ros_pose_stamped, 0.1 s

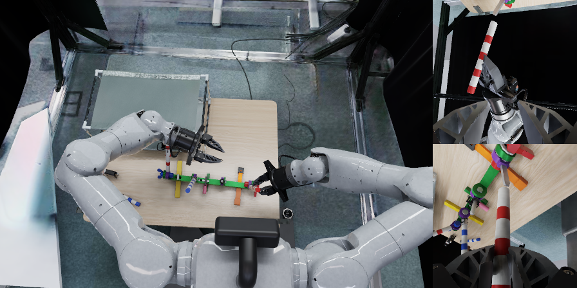R 271 -70 209, -11 64 -76, -84 -47 -28, 16. L 361 61 285, -25 -92 -29, 97 -25 -4, 30. Camera -23 53 1304, 38 2 -92, 5 -100 0
right_pose: {position: {x: 0.2708, y: -0.0698, z: 0.2091}, orientation: {x: -0.831, y: 0.432, z: 0.211, w: 0.278}}
right_gripper: {position: 0.0158}
left_pose: {position: {x: 0.3605, y: 0.0607, z: 0.2848}, orientation: {x: 0.628, y: 0.501, z: -0.479, w: 0.352}}
left_gripper: {position: 0.0297}

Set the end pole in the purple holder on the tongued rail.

right_pose: {position: {x: 0.2614, y: -0.0654, z: 0.2051}, orientation: {x: -0.885, y: 0.360, z: 0.179, w: 0.236}}
right_gripper: {position: 0.0008}
left_pose: {position: {x: 0.3605, y: 0.0607, z: 0.2848}, orientation: {x: 0.628, y: 0.501, z: -0.479, w: 0.353}}
left_gripper: {position: 0.0301}
